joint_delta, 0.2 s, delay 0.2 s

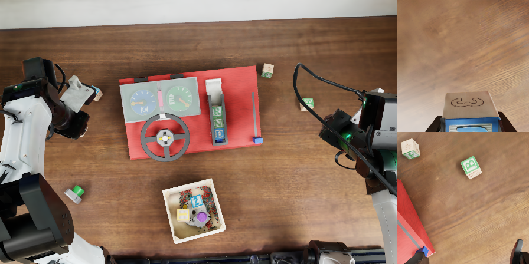R joints -7 62 62 -53 0 28, 288 -285 231, 60 -7 -80, -44 -86 -25, 50. L joints 13 102 81 -59 2 40, 357 326 114, 16 0 -99, -41 -91 -7, 30. Camera 34 36 895, 36 -2 -93, -4 -100 1

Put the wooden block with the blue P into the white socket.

R500500500500500500499 L369482585482433286470
